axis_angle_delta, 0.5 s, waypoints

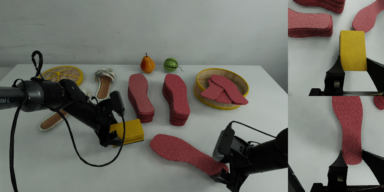R 231 -202 27, 23 33 -91, 84 -54 2, 58. L 333 100 57, 12 -47 -87, -96 -28 1, 61. Camera 9 24 512, 74 -2 -67, -1 -100 1

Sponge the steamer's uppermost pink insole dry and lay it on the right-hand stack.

right position: 8.4 3.4 8.7; rotation: 0.33 -0.13 -0.94 27.1; gripper: 5.4
left position: -0.3 0.2 -0.1; rotation: 0.19 0.47 -0.86 0.8; gripper: 4.9
